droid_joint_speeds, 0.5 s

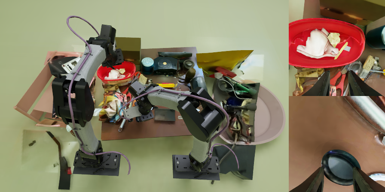R joints 47 106 64 -42 -9 -67, 216 35 40, -4 19 -98, 92 40 4, 34. L joints -7 106 94 -51 1 -21, 451 171 189, 45 -8 -89, 19 -97 18, 22. Camera -107 9 850, 48 1 -87, 4 -100 0

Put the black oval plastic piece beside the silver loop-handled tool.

[-0.84, -0.48, -0.44, -0.16, -0.01, -0.44, 0.66, 0.38, -0.42, -0.30, -0.17, 0.16, 0.90, 0.55]
